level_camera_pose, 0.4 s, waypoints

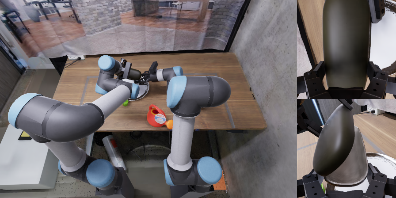R -77 886 764, -88 42 20, 31 21 93, 62. L -158 834 779, 18 81 55, -26 58 -77, 64. Camera 1054, 0 83 56, 100 1 0
R481721441412542520531521593062 L460708445518581555474558423064

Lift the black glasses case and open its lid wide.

R481722440409540514529536589022 L459707441528547584485588455024
